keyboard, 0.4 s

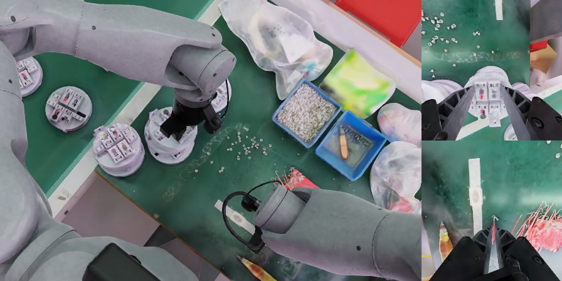R 122 945 3, 0 100 0, 60 0 80, 2. L -60 897 195, -15 95 -28, -66 -31 -68, 43. Camera 965, 0 98 19, 100 0 0

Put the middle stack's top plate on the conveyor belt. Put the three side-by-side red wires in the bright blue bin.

R> d17 r58 w16 x2 L> a28 r52 w23 i1 l1 x43
